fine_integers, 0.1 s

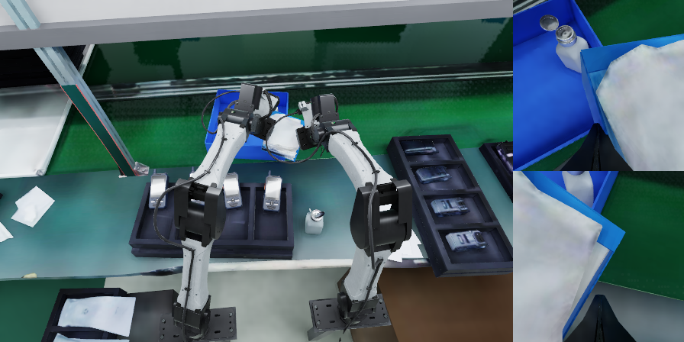R 499 -155 178, 64 10 -77, 22 -97 5, 0. L 536 -25 200, 58 -38 -72, -58 -81 -4, 0. Camera -109 39 889, 56 -3 -83, -8 -100 -2
49871,-15508,17757,-29037,-3507,-10657,0,53570,-2461,19967,26143,-8621,10646,0

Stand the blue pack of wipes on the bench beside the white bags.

47939,-16368,20186,-28110,-3306,-11590,0,50974,-7269,20701,24993,-9414,10427,0
